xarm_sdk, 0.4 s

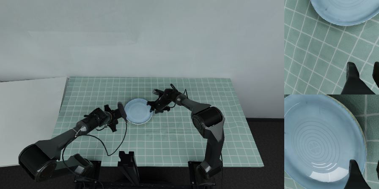R 336 -51 47, 4 35 -94, -10 -93 -35, 28. L 246 172 118, 39 -9 -92, -87 -36 -34, 28. Camera -113 3 920, 55 2 -84, 3 -100 -1
right.set_servo_cartesian([335.7, -51.0, 46.6, -159.5, -0.2, -6.1])
right.set_gripper_position(237)
left.set_servo_cartesian([246.2, 172.0, 117.8, -159.7, -12.6, -72.0])
left.set_gripper_position(237)

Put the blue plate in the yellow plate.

right.set_servo_cartesian([331.5, -74.7, 114.9, -159.9, 0.0, -5.5])
right.set_gripper_position(243)
left.set_servo_cartesian([246.1, 172.1, 117.8, -159.7, -12.6, -72.0])
left.set_gripper_position(240)
